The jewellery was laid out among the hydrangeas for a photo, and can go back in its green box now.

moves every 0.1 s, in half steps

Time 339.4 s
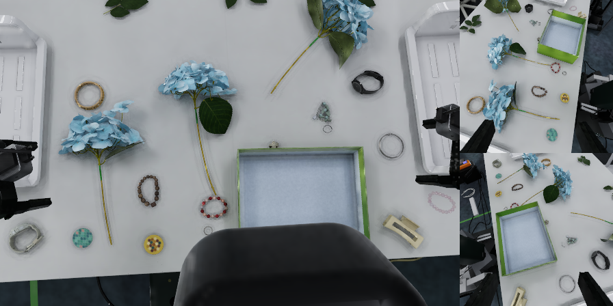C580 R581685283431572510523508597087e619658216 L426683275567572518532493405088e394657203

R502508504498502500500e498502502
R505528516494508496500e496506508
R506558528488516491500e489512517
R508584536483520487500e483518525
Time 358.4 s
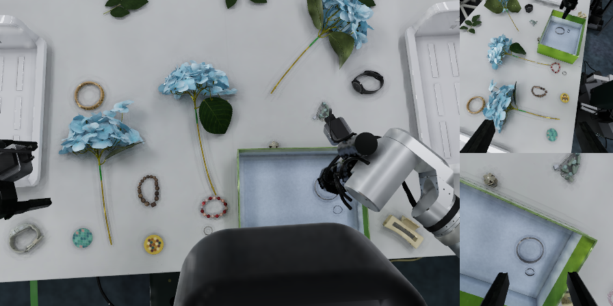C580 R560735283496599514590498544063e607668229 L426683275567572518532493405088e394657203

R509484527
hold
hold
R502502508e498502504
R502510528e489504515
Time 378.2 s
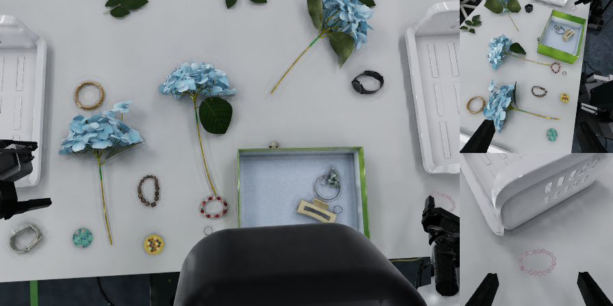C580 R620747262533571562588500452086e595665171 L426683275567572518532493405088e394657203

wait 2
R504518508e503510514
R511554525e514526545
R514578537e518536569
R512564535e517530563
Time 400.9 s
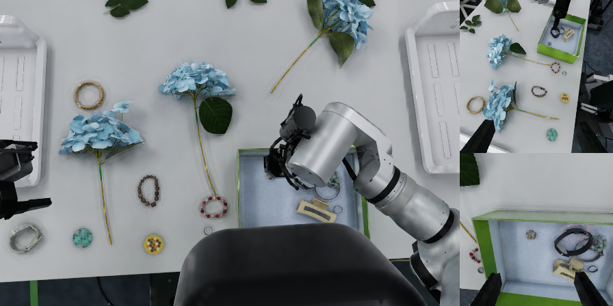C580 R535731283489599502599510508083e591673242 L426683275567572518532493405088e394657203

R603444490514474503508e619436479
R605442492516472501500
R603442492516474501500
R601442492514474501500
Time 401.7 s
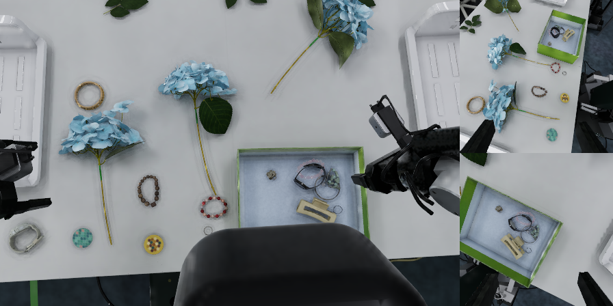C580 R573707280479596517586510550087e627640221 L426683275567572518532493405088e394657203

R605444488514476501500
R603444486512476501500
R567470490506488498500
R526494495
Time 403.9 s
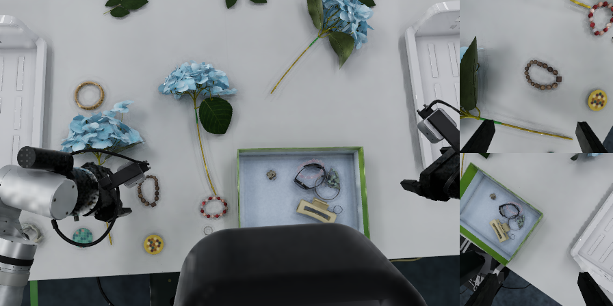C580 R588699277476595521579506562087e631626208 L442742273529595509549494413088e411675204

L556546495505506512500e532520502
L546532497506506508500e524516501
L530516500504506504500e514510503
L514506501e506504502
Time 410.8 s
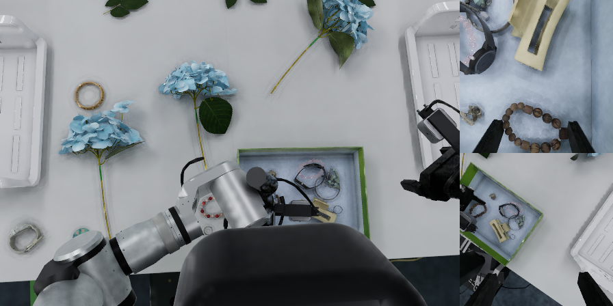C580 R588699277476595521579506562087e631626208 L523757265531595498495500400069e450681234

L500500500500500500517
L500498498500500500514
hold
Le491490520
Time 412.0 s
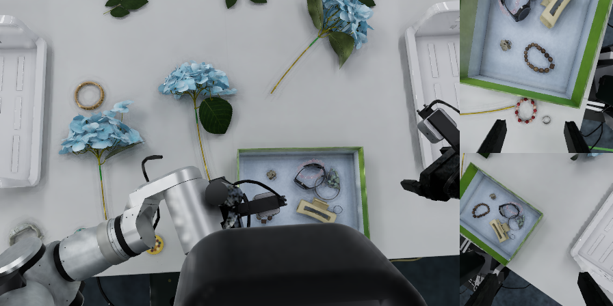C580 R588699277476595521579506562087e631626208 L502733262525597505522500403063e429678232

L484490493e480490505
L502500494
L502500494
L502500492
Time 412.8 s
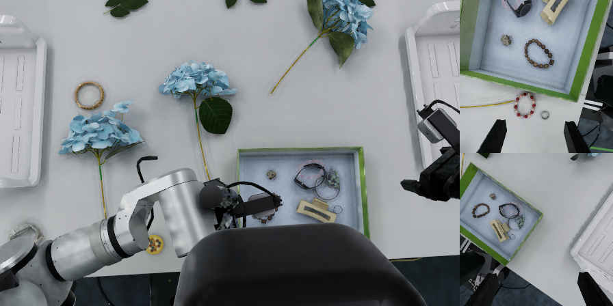C580 R588699277476595521579506562087e631626208 L501732262525597505524499403063e426677231

L466522496494494498500e475498479
L428542494488486497500e449496453
L387562488486478497500e428486428
L351568480486474497500e413474411
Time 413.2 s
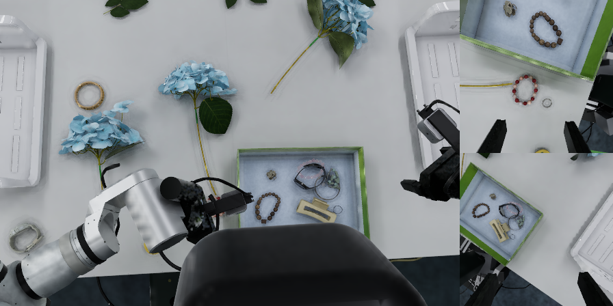C580 R588699277476595521579506562087e631626208 L489739261528596502531493405063e418675224

L319568468488472501500e405456399
L300558463494472506500e409438399
L288544456499474510500e417424403
L288526454503478514500e429414414
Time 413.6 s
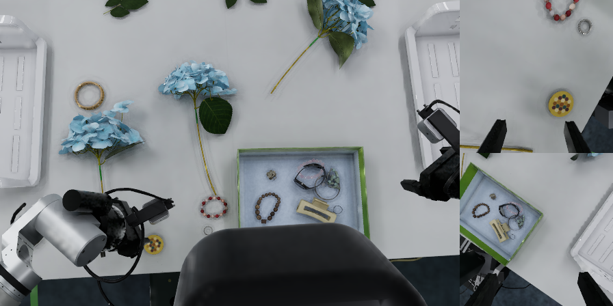C580 R588699277476595521579506562087e631626208 L447750254526597504549491413063e398662203

L304508455503484518500e442412433
L336494463505490518500e457420452
L375488473505494514500e470436466
L423490482502496508500e483460481
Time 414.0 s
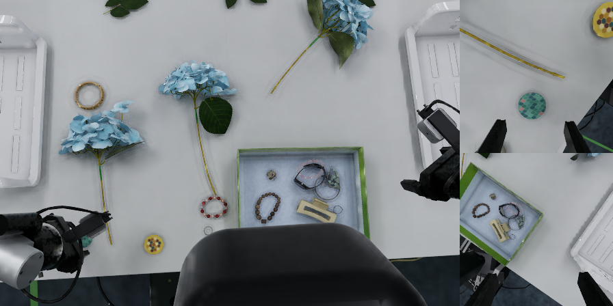C580 R588699277476595521579506562087e631626208 L418749248516598509555499416063e390648194

L466496492e492482494
L490500497
hold
hold
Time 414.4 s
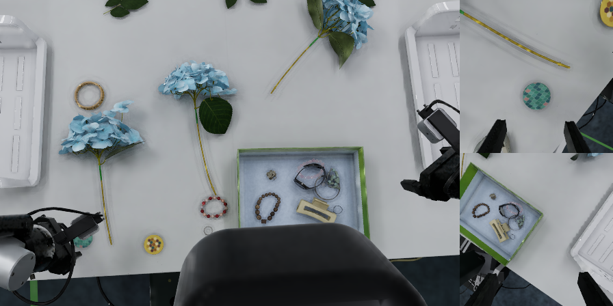C580 R588699277476595521579506562087e631626208 L415749247515598509555500417063e390648193

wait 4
L504526506e512526501
L519574515e538572508
L533588516e547584513
L530548510e530548508
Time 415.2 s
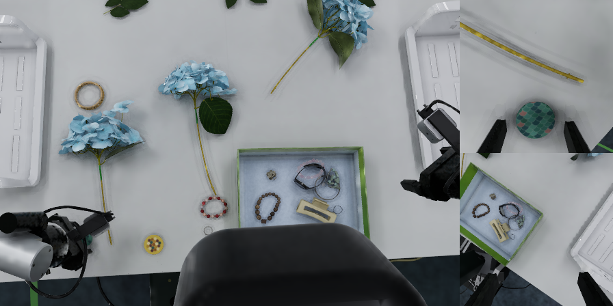C580 R588699277476595521579506562087e631626208 L417760249514599509555500417063e395657194

L512512507
L502500504
hold
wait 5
L500500500502500500466
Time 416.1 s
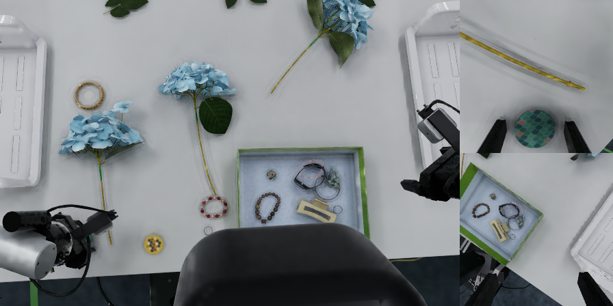C580 R588699277476595521579506562087e631626208 L419762249515598509555500417057e396659195

L500500500502500500466
L502500498500500500478
L502500500500500500487
L502450500500502500487
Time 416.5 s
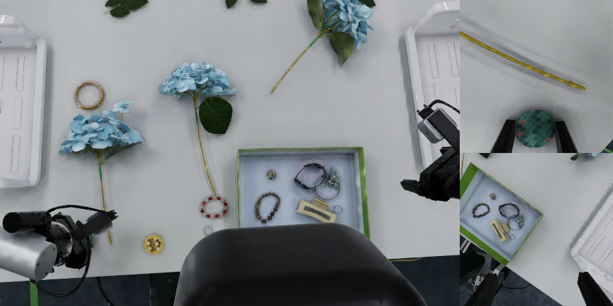C580 R588699277476595521579506562087e631626208 L419762249515598510555500417042e396659194

L500402500502502500487
L536402508
L578426510
L562460509
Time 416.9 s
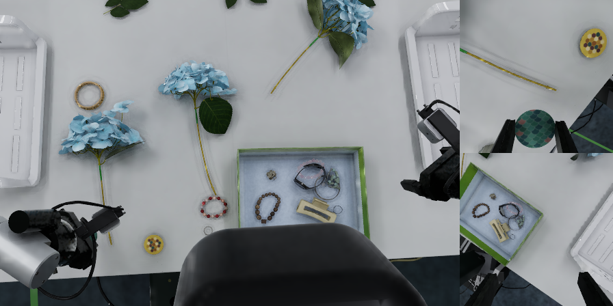C580 R588699277476595521579506562087e631626208 L428744251514598510555501416042e392652193

L524486507
hold
hold
hold
L510504503e506510502
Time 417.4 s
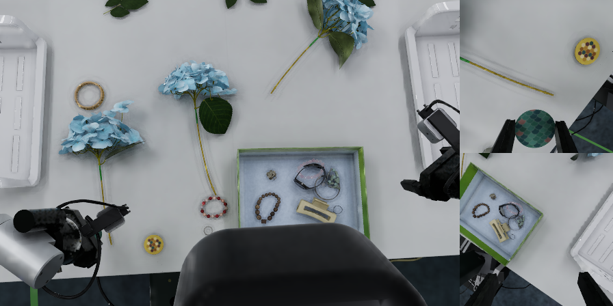C580 R588699277476595521579506562087e631626208 L429743251514598510554501416042e393653194

L539514510500500496490e518532509
L587524523501500490490e537562520
L632528533501502484490e560586533
L674520544501506480490e583598551
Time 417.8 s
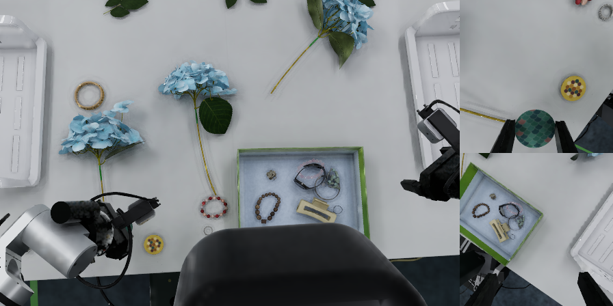C580 R588699277476595521579506562087e631626208 L444747255520597510554498416042e399663197

L706504549503512480490e603598566
L727482553507518482490e618588579
L732462545509522484490e626568585
L719446532511524487490e624548581
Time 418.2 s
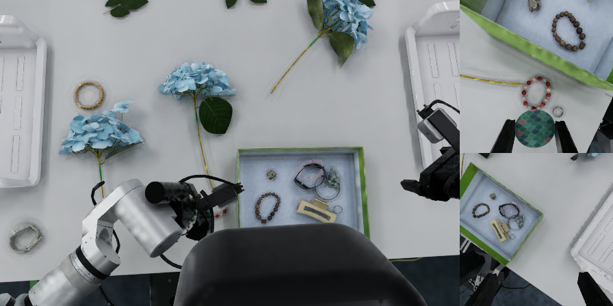C580 R588699277476595521579506562087e631626208 L487745264532594511544495411042e422680212

L687440518513524489490e612528568
L644446510512520493490e589514551
L586464503508512496490e556506531
L534484500e523502513
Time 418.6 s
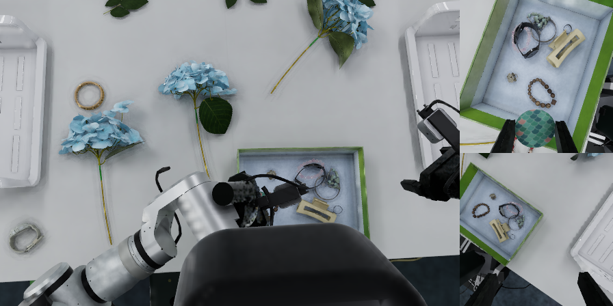C580 R588699277476595521579506562087e631626208 L517734267539591513532500405042e440684222

L506498500
hold
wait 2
L506512500e504500504
L524538503498500498490e513498513
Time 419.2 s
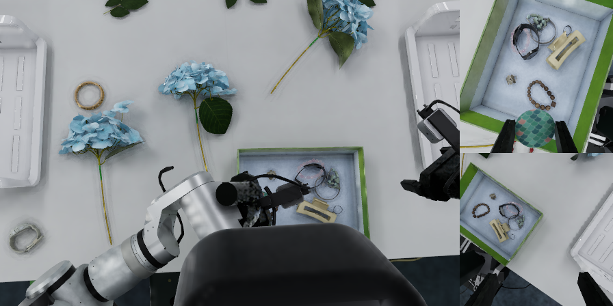C580 R588699277476595521579506562087e631626208 L519736267539591513532500405042e441684223

L544566504e527498524
L548586505e536496530
L540590504e538494530
L526580505e535494526
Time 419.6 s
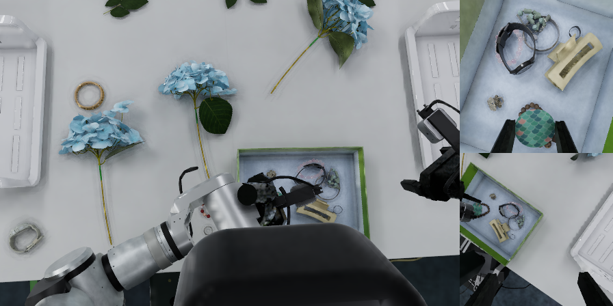C580 R588699277476595521579506562087e631626208 L527750268540591513532500405042e446683228

L514552505500502504490e525496517
L504522502e512498509
L502504500
hold
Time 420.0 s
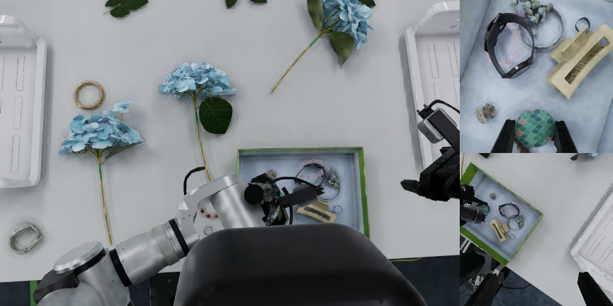C580 R588699277476595521579506562087e631626208 L528757269538591513531500405042e449683230

hold
hold
L500500500500500500515
L500500500500500500515
L500500500500500500512
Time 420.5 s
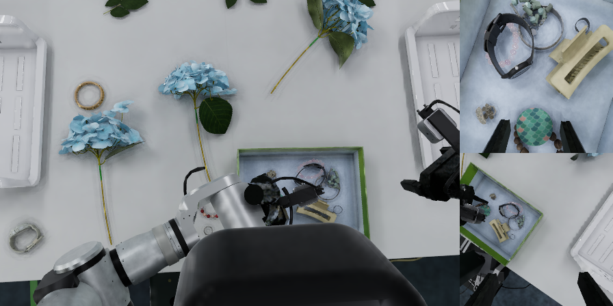C580 R588699277476595521579506562087e631626208 L528757269539591513531500405055e449683230

hold
L490452497e469488522
L480404493e448482529
L449402487504502498505
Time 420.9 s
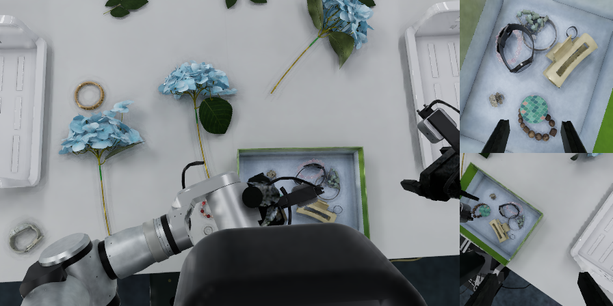C580 R588699277476595521579506562087e631626208 L526748268538592512532499405056e444681233

L419424476502500498505
L398440468
L402436469
L439462483
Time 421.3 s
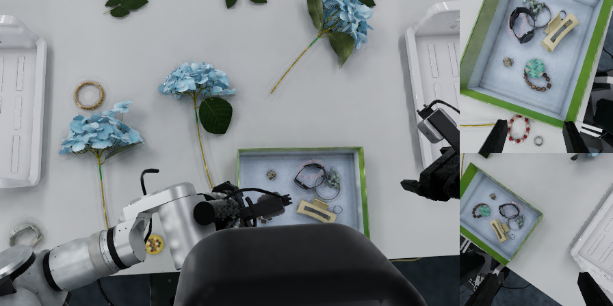C580 R588699277476595521579506562087e631626208 L508733261539591513531500405060e424677229

L478488497
hold
hold
L470512494498498504500e485496487
L397548478493492518500e448486457
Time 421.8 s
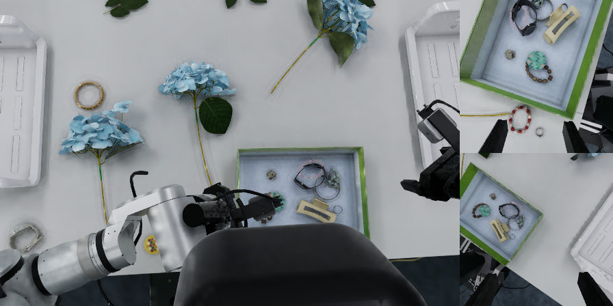C580 R588699277476595521579506562087e631626208 L501734260536592512533500405060e419675226

L312582452488486533500e412468425
L266586425486488541500e395448408
L279566412484492539500e409438415
L350536432488496527500e441452445
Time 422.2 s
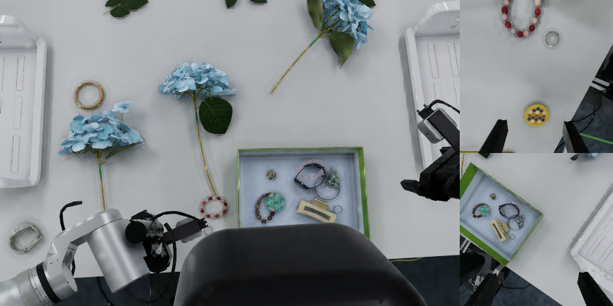C580 R588699277476595521579506562087e631626208 L461748247511599505539500408060e403667211

L436512468495498512500e475478477
L486500495
hold
hold
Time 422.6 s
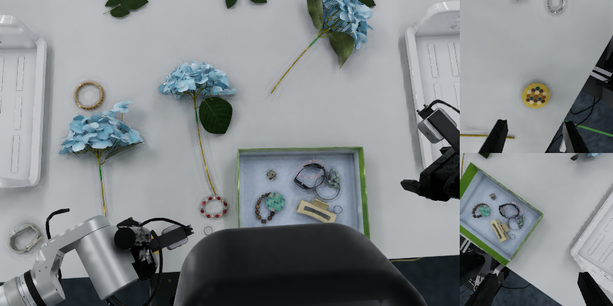C580 R588699277476595521579506562087e631626208 L456749244508600504540500408060e401665209

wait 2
L504516504e510512499
L514550509e530534494
L522578507e549548491
L520568501e545542490
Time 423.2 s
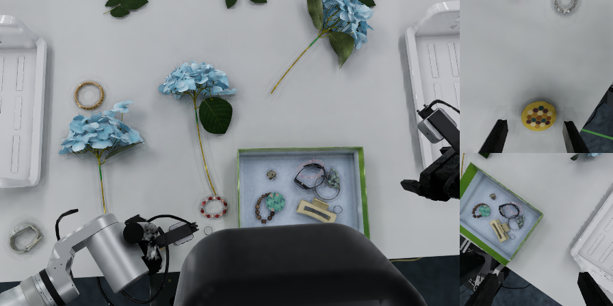C580 R588699277476595521579506562087e631626208 L458759246508600504539501408060e405670208

L510534497e524520495
L504508498
hold
hold
hold
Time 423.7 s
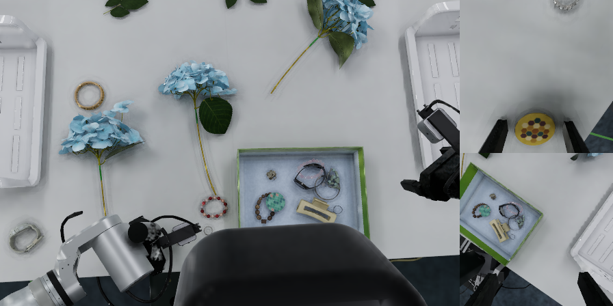C580 R588699277476595521579506562087e631626208 L459762246508600504540500408060e408672207

L502500500500500500468
L500500500500500500468
L500500500500500500480
L500500500500500500488
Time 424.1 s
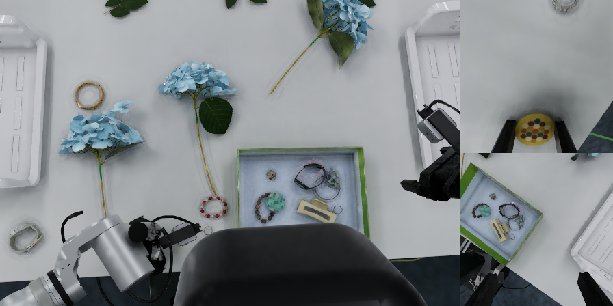C580 R588699277476595521579506562087e631626208 L459762246508600504540500408042e407672207

L500452500498500500488
L500404500498500502488
L541402516502514498490
L581424524502526494490
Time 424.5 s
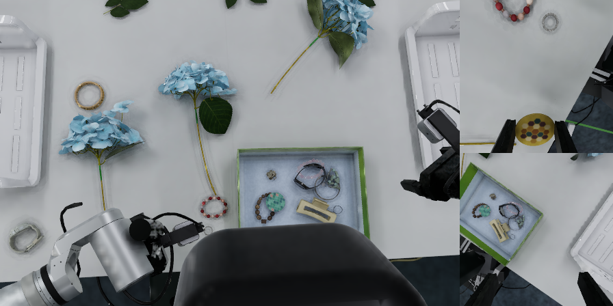C580 R588699277476595521579506562087e631626208 L464747247508600502535499406042e407670211

L607434528503530490490
L607434528503530490490
L607434526503530490490
L605434528503530490490
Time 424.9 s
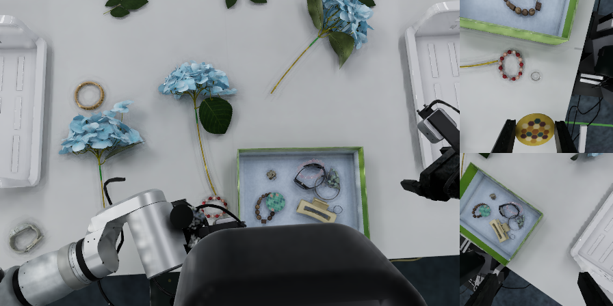C580 R588699277476595521579506562087e631626208 L484733252514599501515499401042e418675225

L605434526502530492490
L603434528502530492490e571486600
L605434526500530492490e572470604
L600436532504530492490
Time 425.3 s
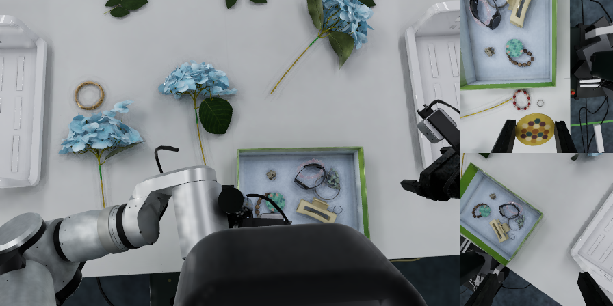C580 R588699277476595521579506562087e631626208 L505720257519598498494499400042e431673242

L561462517502518496490
L520488505500506498490e515488521
Le498492508
hold
